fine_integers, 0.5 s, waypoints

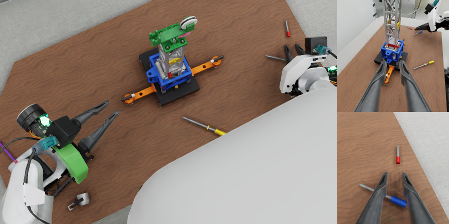R 277 -298 42, 81 -27 -52, -33 -95 -1, 19. L 291 81 199, 31 -92 -26, -95 -32 -1, 19. Camera 151 45 817, 15 -8 -99, -45 -89 0
27707,-29828,4221,25740,-4403,14516,1941,29077,8131,19876,16585,-12082,12860,1929

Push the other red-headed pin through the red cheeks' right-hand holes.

30294,-31112,2267,25866,-4418,14212,1916,29080,8124,19867,16579,-12077,12846,2000
